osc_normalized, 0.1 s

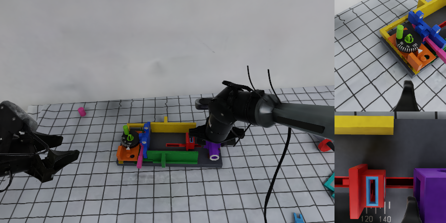R 379 -80 65, 24 -1 -97, -4 -100 0, 50. L 276 273 207, 60 -50 -63, -64 -77 0, 56. Camera 24 39 577, 69 2 -72, -1 -100 -4

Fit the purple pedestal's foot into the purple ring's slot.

[0.001, 0.002, -0.011, 0.000, 0.000, 0.000, 0.86, 0.000, 0.000, 0.000, 0.000, 0.000, 0.000, -0.13]
